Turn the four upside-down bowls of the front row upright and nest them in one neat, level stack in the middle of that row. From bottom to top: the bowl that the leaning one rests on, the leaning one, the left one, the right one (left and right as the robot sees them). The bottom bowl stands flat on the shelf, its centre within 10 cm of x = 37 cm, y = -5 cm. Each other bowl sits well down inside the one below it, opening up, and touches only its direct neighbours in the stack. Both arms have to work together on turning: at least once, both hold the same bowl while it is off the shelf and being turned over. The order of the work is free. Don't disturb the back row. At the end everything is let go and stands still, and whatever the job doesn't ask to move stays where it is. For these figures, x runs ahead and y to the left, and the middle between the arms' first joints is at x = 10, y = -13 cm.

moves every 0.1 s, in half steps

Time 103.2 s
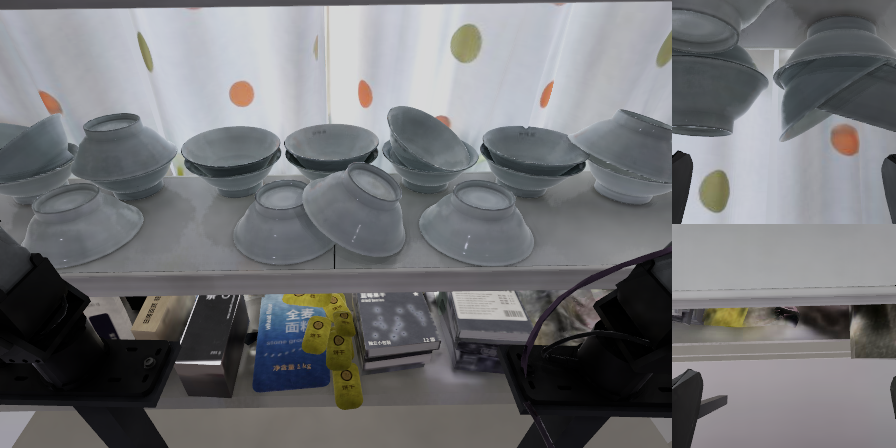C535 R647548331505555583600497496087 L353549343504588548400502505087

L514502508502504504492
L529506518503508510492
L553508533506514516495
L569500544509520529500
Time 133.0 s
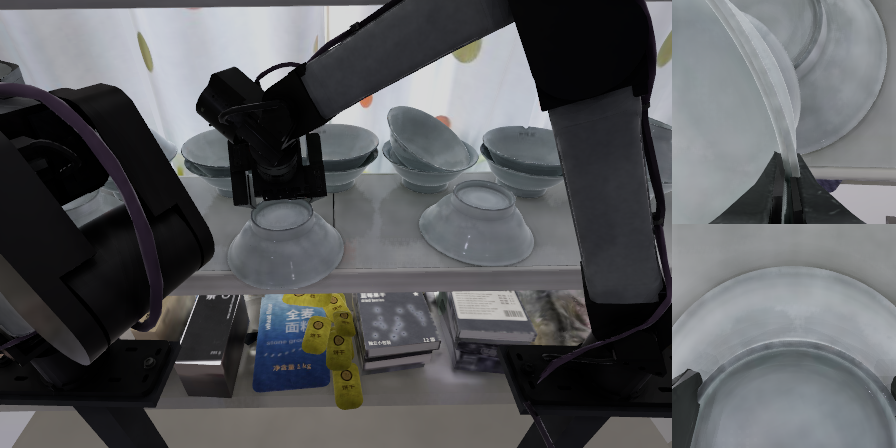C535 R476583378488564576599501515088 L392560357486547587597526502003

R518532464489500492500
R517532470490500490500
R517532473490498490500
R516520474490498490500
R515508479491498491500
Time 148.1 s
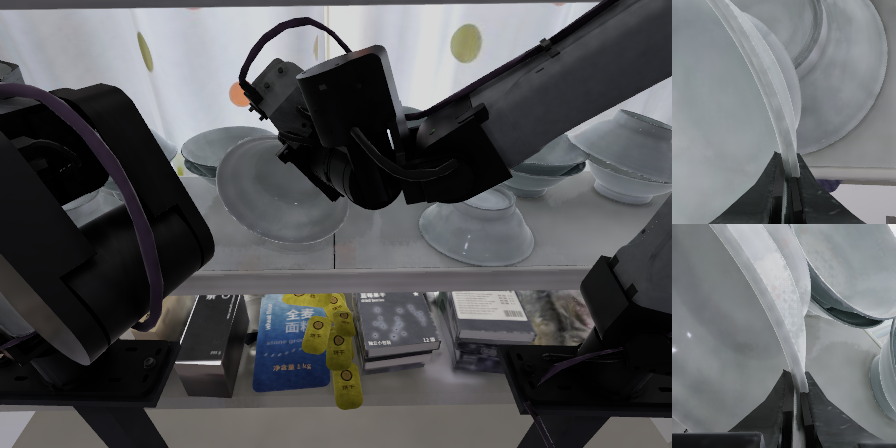C535 R494556363461520590569441543003 L392560357486547587596526502003

R503506500
R503506500
R502506501
R503506500496502502498
R506508499493504507498
R510512497486506517498
R515516496477508525498
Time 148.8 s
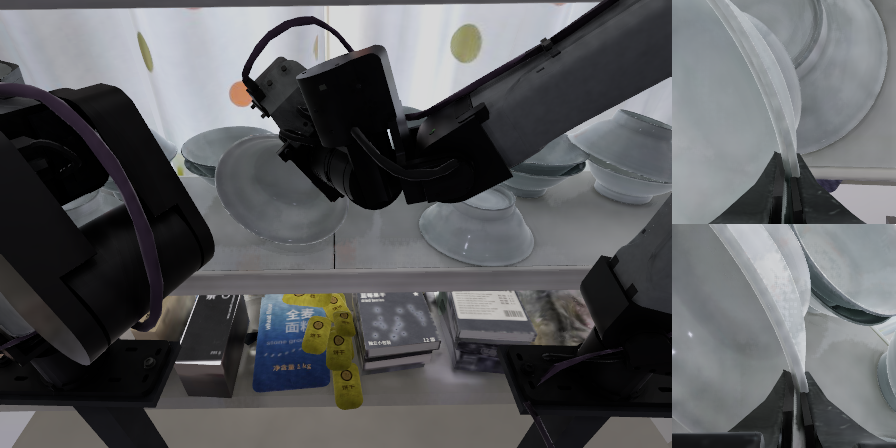C535 R495556362462521590572446543003 L392560357486547587596526502003

R522522496470510532498
R527530497463512535498
R525542496457512536498
R521552491456510535498
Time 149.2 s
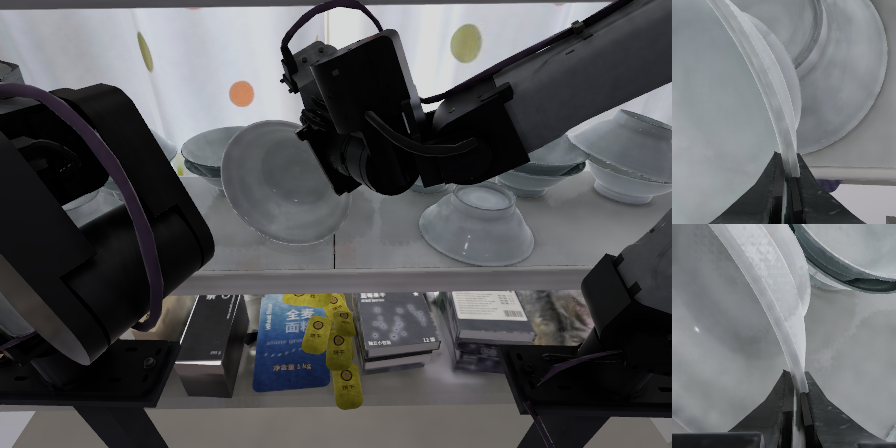C535 R499557363465526590584466542003 L392560357486547587596526502003

R519558487453508535498
R520558485450508536498
R522560483448508534498
R523562482448510534498
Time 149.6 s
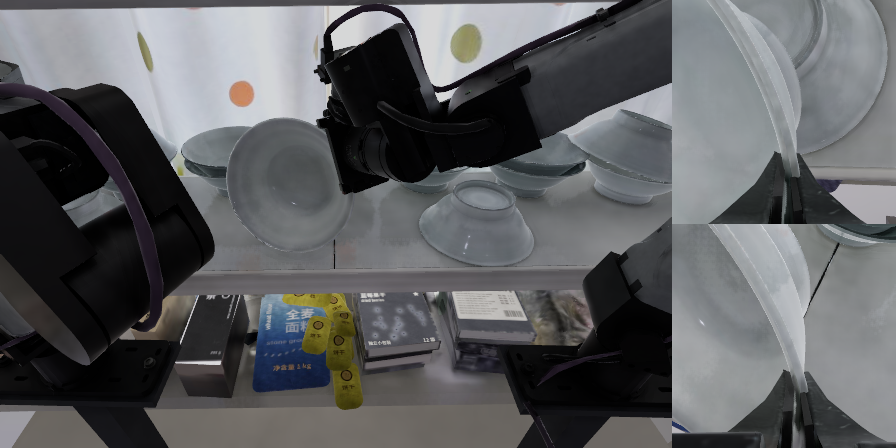C535 R502561364465535587591491540003 L392560357486547587596526502003

R522564479447510533498
R521564478445510532498
R519560477445510532498
R517556476447510533498
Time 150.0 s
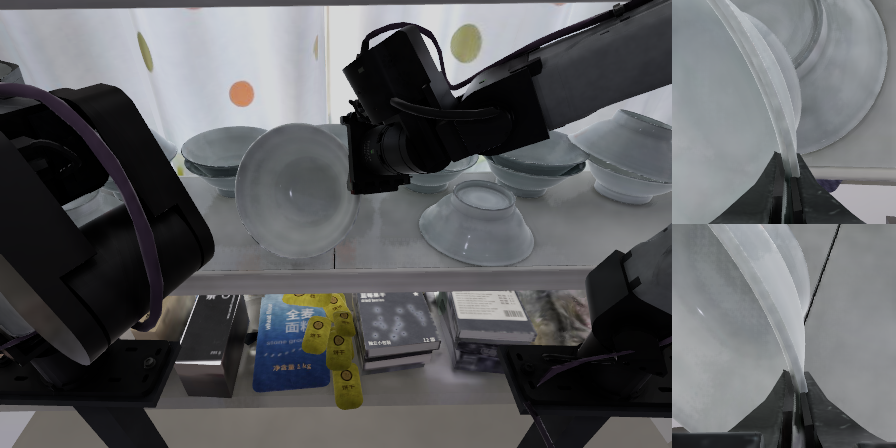C535 R505567364465547581594513532003 L392560357486547587596526502003

R517554473446510535498
R517550473444510534498
R514546473444512534498
R511542471444512534498
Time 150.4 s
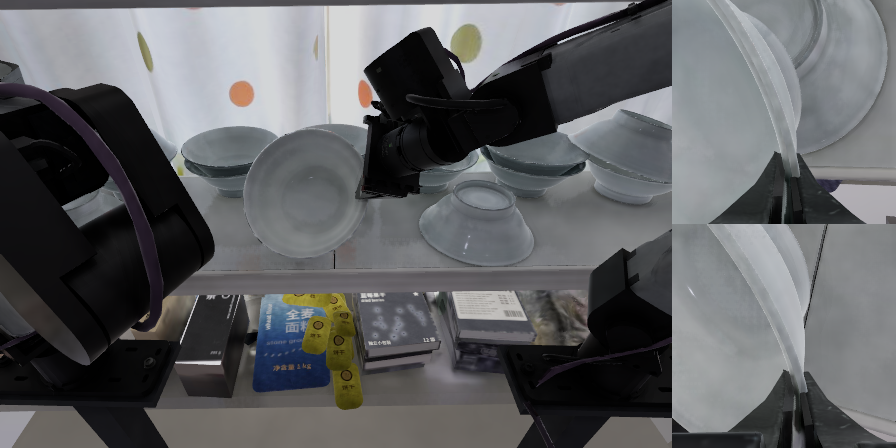C535 R509571364464557574592534519003 L392560357486547587596526502003

R510542468441512534498
R510540468441510534498
R510536468441512534498
R508534469440512533498
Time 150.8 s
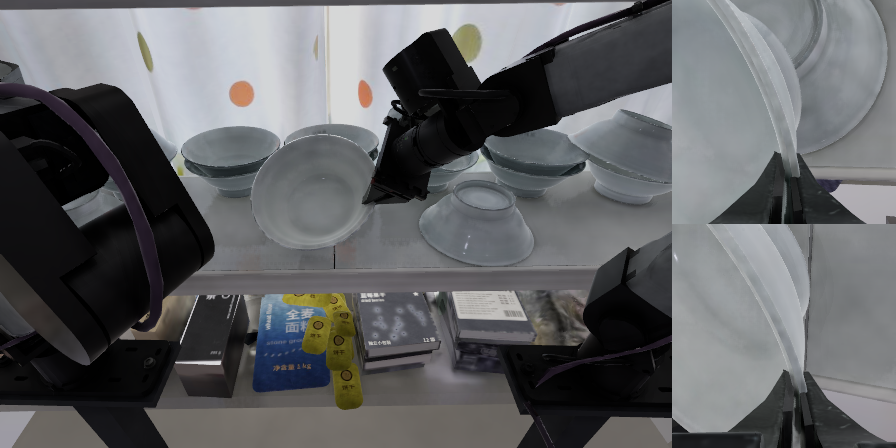C535 R512574364462566565587550501003 L392560357486547587596526502003

R506528467438512532498
R507524470438512532498
R503516472437510529498
R497510476440510529498
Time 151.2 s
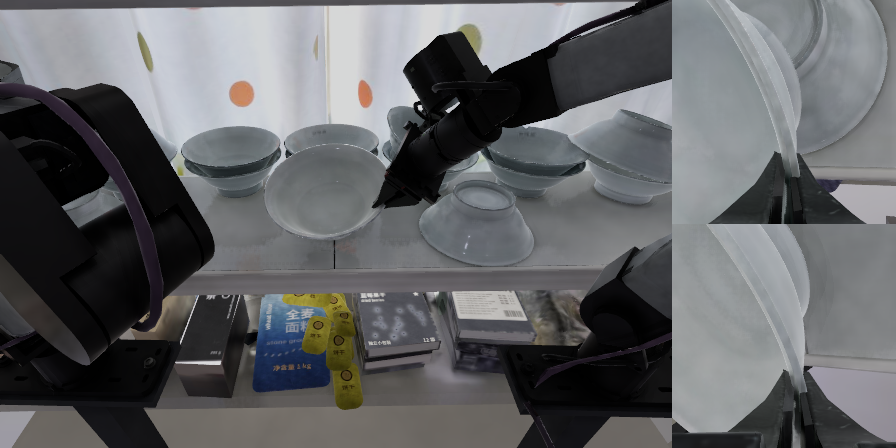C535 R516577365460574555579558480003 L392560357486547587596526502003

R489508477445506525498
R486508478452504522498
R484522474463498518498
R484532474470496515498
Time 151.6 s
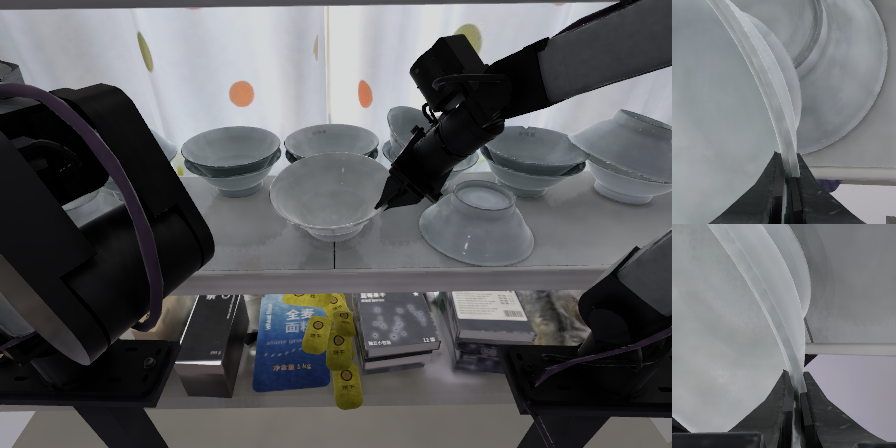C535 R517578365458578546574559468003 L392560357486547587596526502003

R483534473475496511498
R484538474477496511498
R486540475480496510498
R486538475480494510498
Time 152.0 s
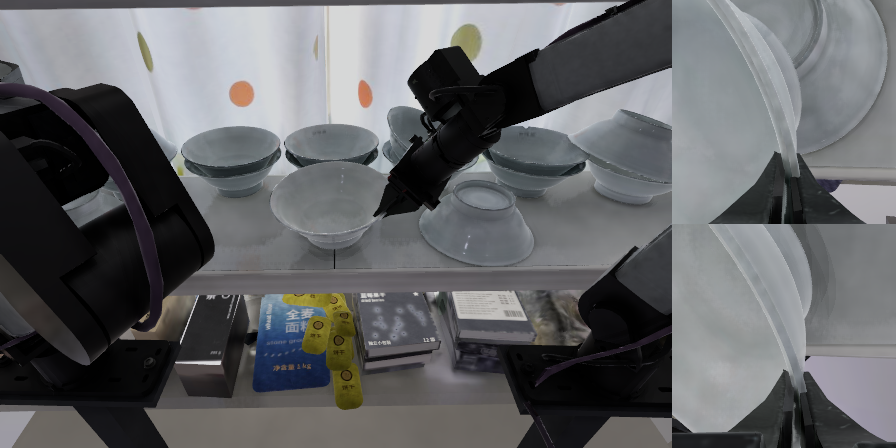C535 R516582365458579544574559466003 L392560357486547587596526502003

R486534478483494510498
R485530480483494510498
R486532478483494510498
R486532478483494510498
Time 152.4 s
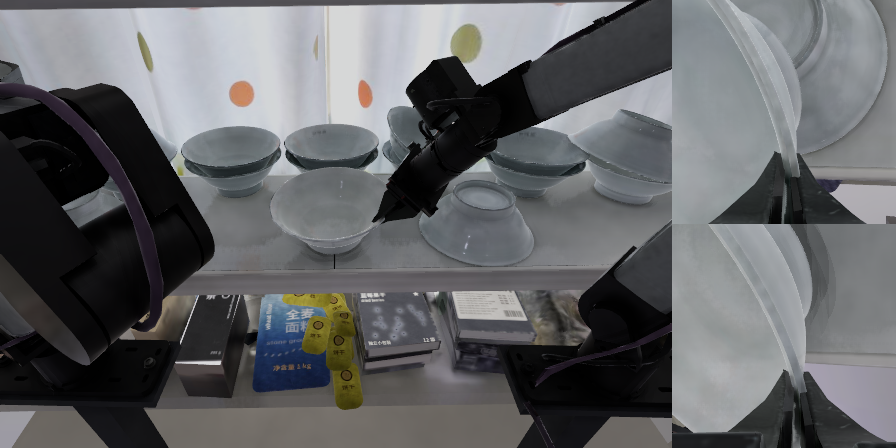C535 R516584365457579544573559466003 L392560357486547587596526502003

R487528476483494510498
R489522477483496510498
R489518477483496510498
R489516477483496510498
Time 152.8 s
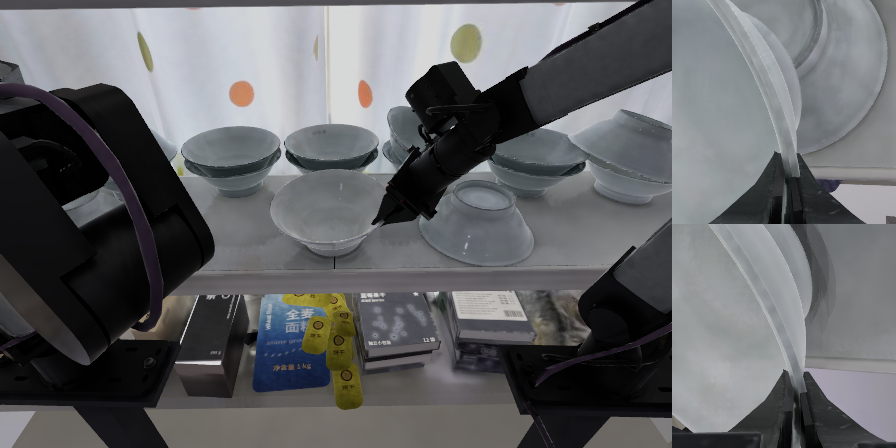C535 R516585365457578544573559466003 L392560357486547587596526502003

R490518476481494509498
R491518474481494509498
R491516474483494507498
R491510479488496506498
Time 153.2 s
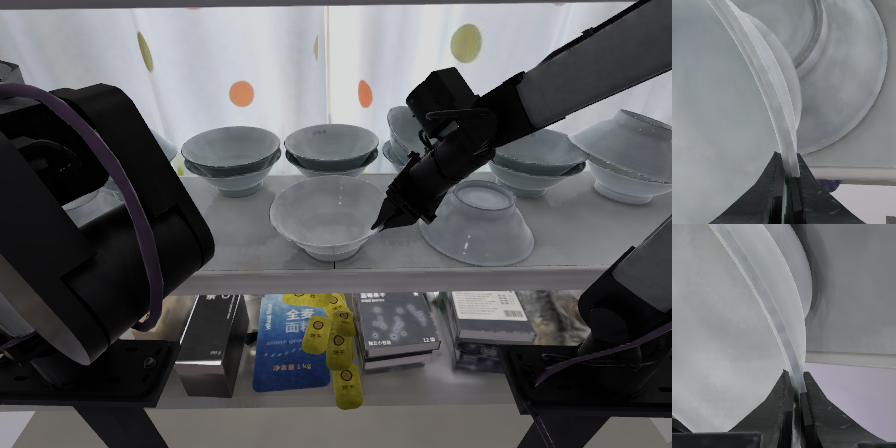C535 R515587363455580540572559464003 L392560357486547587596526502003

R492504484492496504498
R495502489495496504498
R497500493
hold
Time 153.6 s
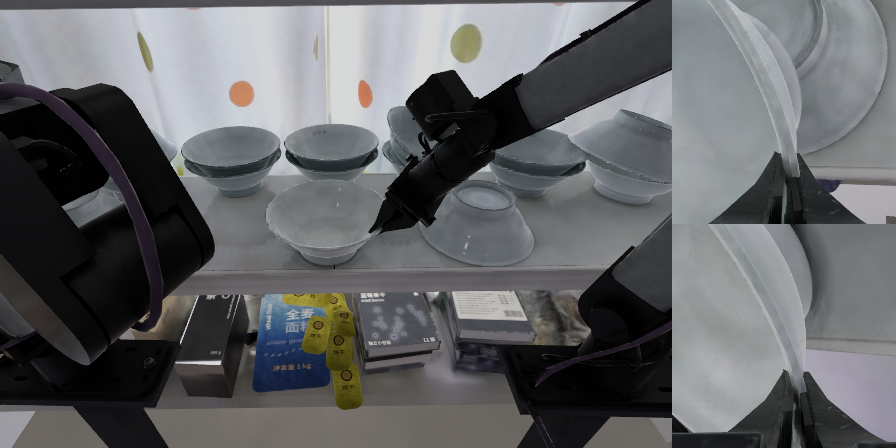C535 R514587362452580537571560463003 L392560357486547587596526502003

hold
hold
hold
R502506501 L496500502497498505499
R502512501 L492500504496494509499
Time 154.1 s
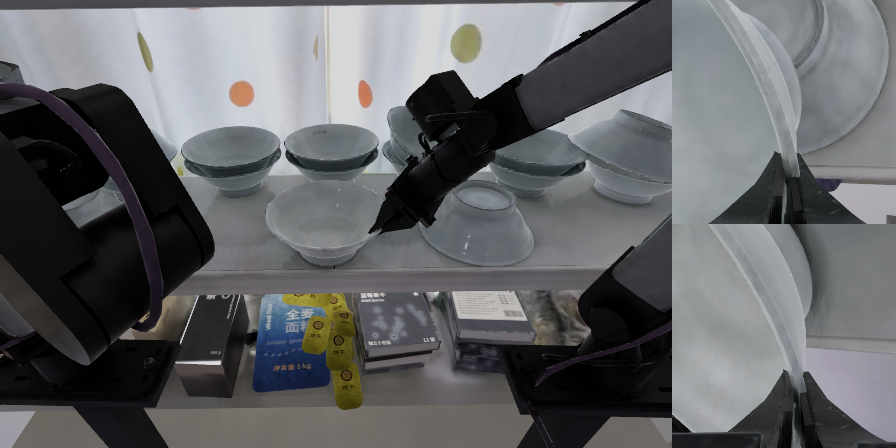C535 R514588362452580537571560463003 L392561356485548587596527502003

R502510501501500498514 L481500509494488523499
R500508503501502498509 L474498516492484531499
R513488495500502497507 L472502519492478539499
R528476485497502493500 L466500520493474544499
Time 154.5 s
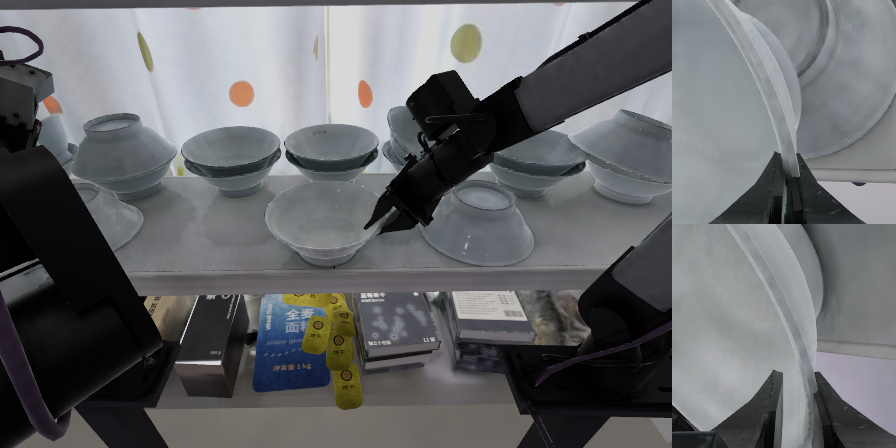C535 R514587362450578538570562464012 L393561360480549585592540499003

R545454478499502494500 L472498519496472544499
R561438473500504497500 L476494517499470543499
R555450475 L471486509503470537499
R559464476504504501540 L484478508507474535499
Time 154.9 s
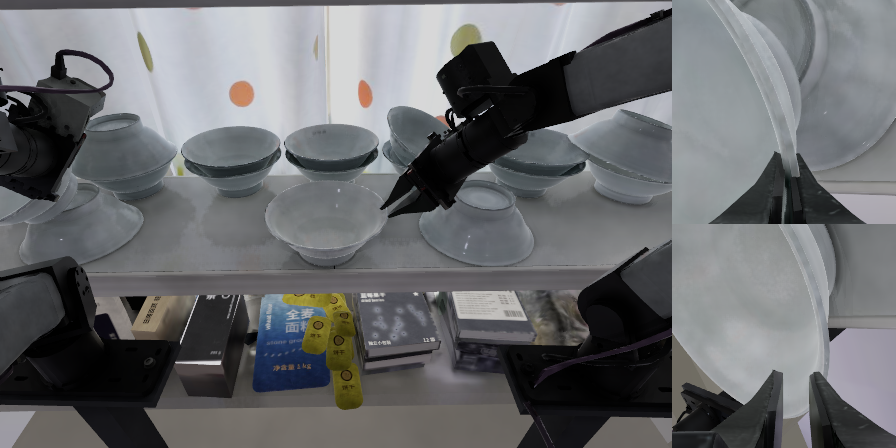C535 R520577362448574543565567464019 L397564364472549583584555495003

R565476475508506503540 L499476509509478536499
R575476477517514510533 L527476510507490535499
R578480477522516513509 L541476505508494530499
R568478480524518515505 L539472493506492526499
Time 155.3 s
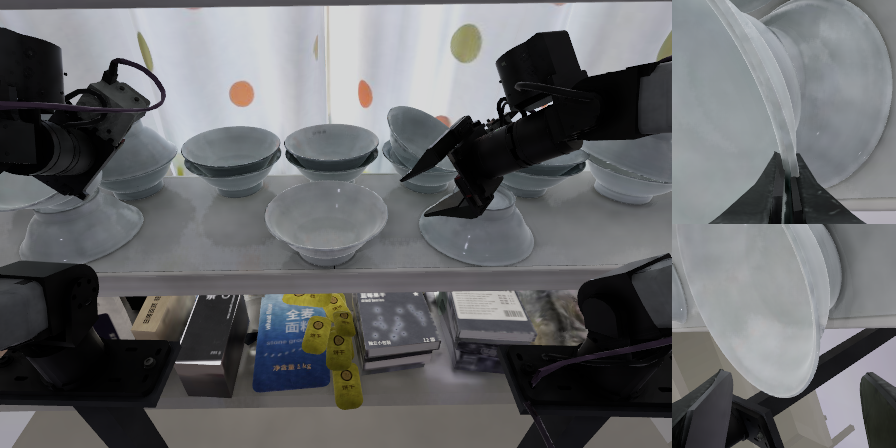C535 R531570361447562557555577467059 L408562367476544586574566487003

R557466489528518515500 L538476485504492522499
R537470492522512511500 L516480482502486518499
R531466498520512510500 L516476477500486517499
R530466499516512509500 L523470475500488517499
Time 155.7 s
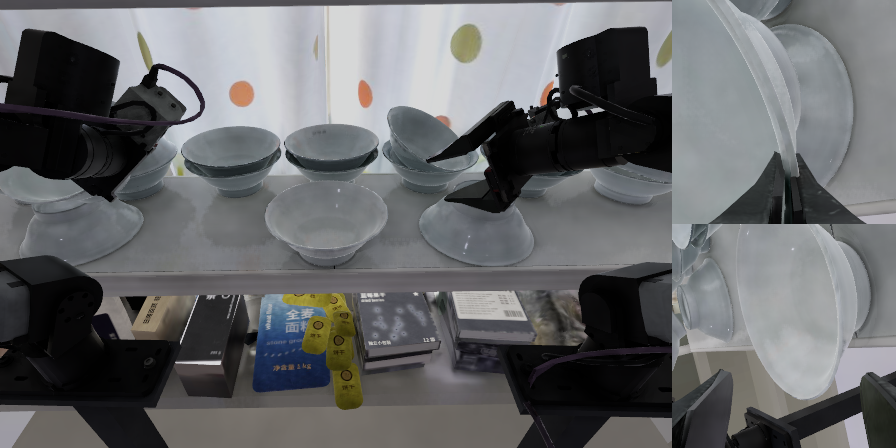C535 R537562361447547570545586476059 L420562366482544588569569480003

R532470500514514508500 L532470476497494518499
R527478500510512507500 L536474474497496518499
R518484498507508505500 L531476473496496519499
R516488499502506504500 L535476471497500522499
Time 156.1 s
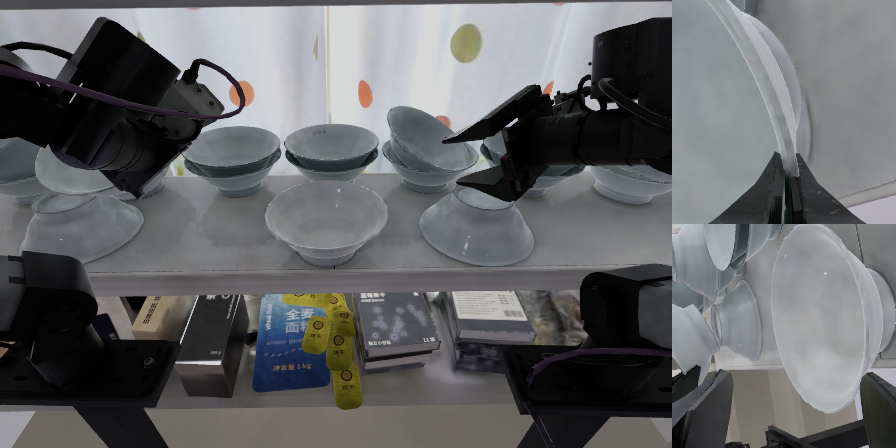C535 R541556361449538577540590482059 L434560363491549587565569467003

R511498498 L515476479500494520499
R508500499 L511476481502494521499
R505500496 L517476480504496522499
R504502498 L537472480503504524499
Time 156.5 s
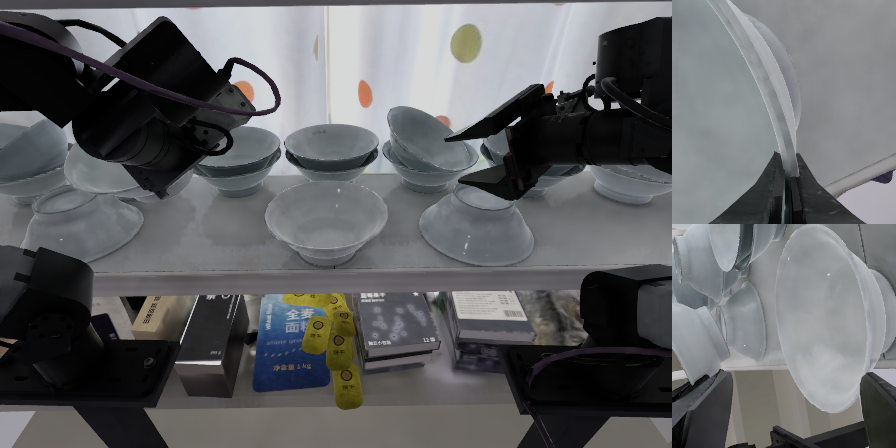C535 R542556361448538577539590482059 L445559360497554584561567458003

R504502498 L519474487504502522499
R506502499 L517476490505500523499
R506502499 L523476489504504522499
R506504499 L545476485501510526499
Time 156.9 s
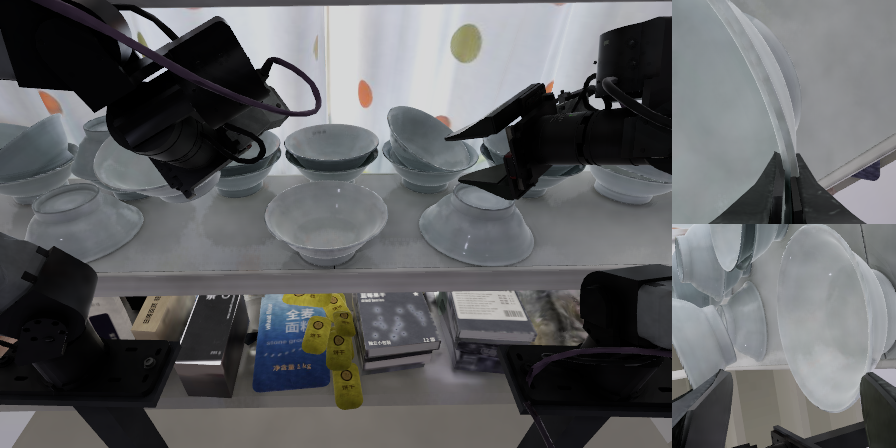C535 R542556361448537577538591482059 L455558357502558582557567452003

R506504499 L527480490504506522499
R506504499 L527486490502508521499
R504504501 L531488490501508523499
L550488489498512523499
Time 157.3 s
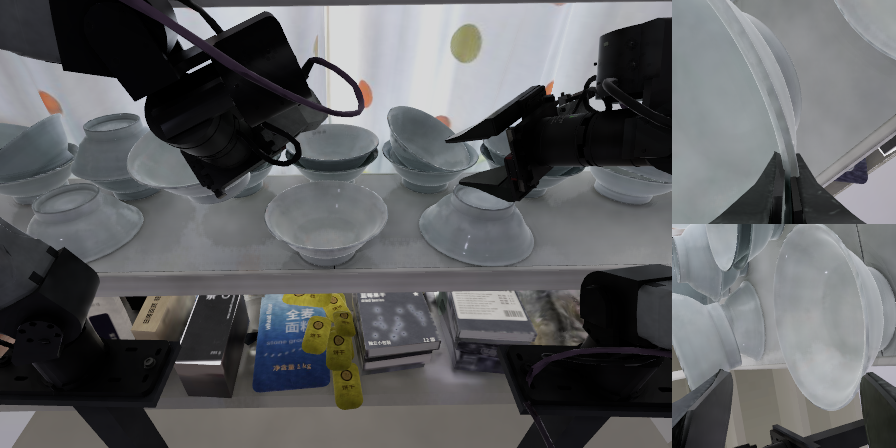C535 R542556361449538577539590481059 L466558355507561579552565445003

L533490492501510523499
L533492494501510523499
L541492495501512523499
R502496501 L560494496498516523499
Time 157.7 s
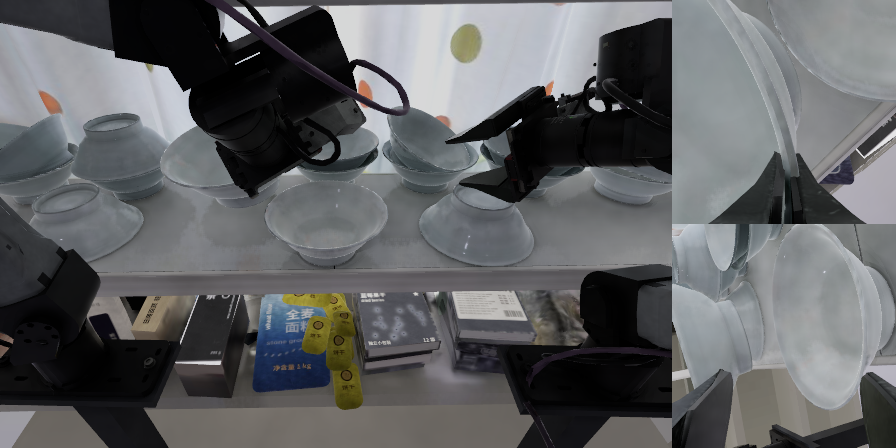C535 R542556361449539577539590480059 L477558353511566574547562438003

R502496501 L541494497502512521499
R502496501 L543496499502514521499
R499496502 L549498500500514520499
R499496502 L563500501500516520499
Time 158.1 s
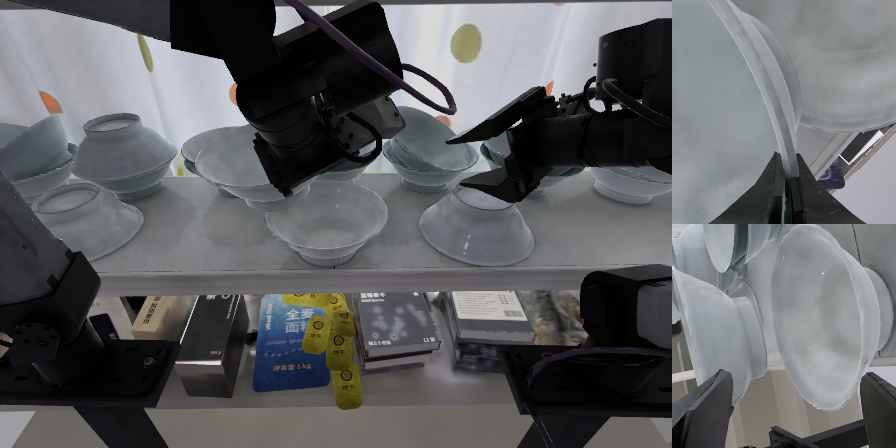C535 R542557361449539577539590480059 L488559352515570569541559431003

R499496502 L548500502502514518499
R499496502 L538502502503514517499
R498496499 L529500504504512515499
R498496499 L530500507506510516499
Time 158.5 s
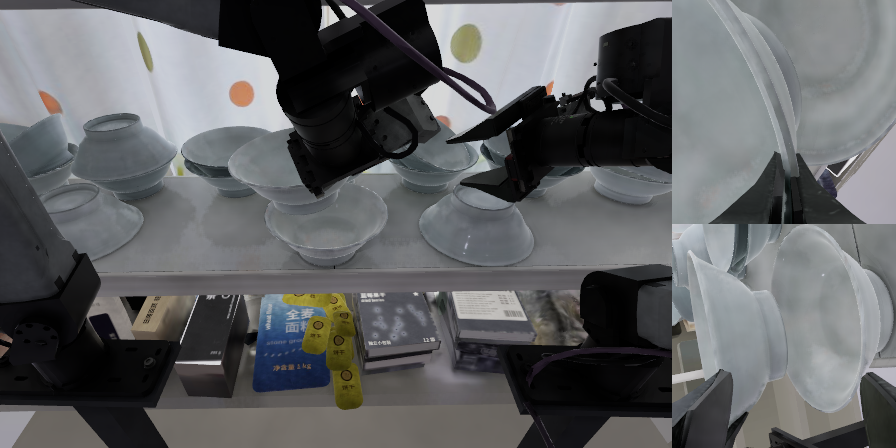C535 R542556361450539577539590480059 L497560351519574565536556426003

L526500509506508516499
L516500509506506516499
L509500509507506515499
L505500511508504516499
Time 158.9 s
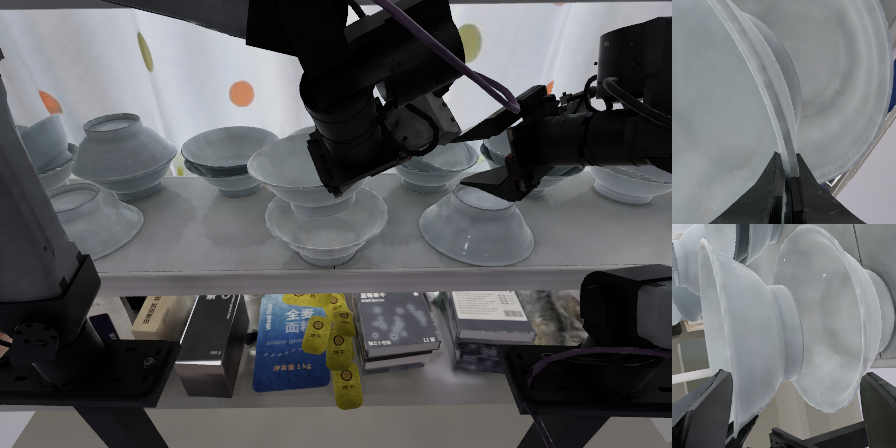C535 R542556361450539577539590480059 L502561351522575562533554423003

L505500511508504516499
L505500511508502516499
L503500512510502514499
L496500512510500514499
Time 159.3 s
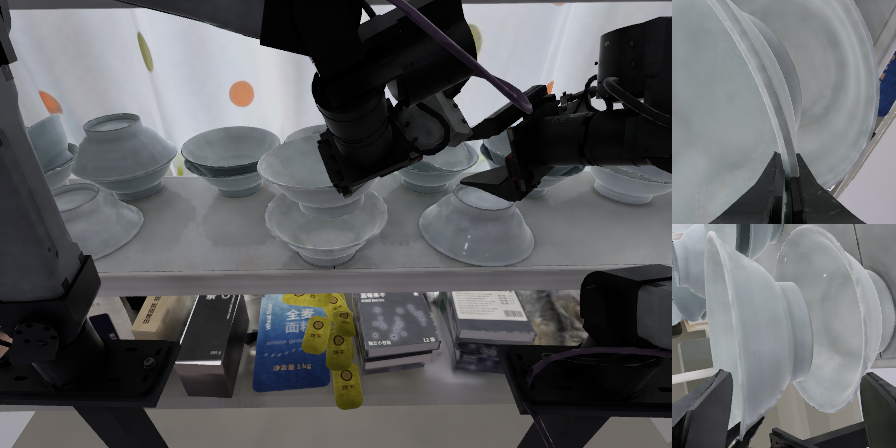C535 R542556361450539577539590480059 L505561351523576561531553421003

L492500511510500514499
L489498512510500514499
L489498512511498515499
L487496511511498515499
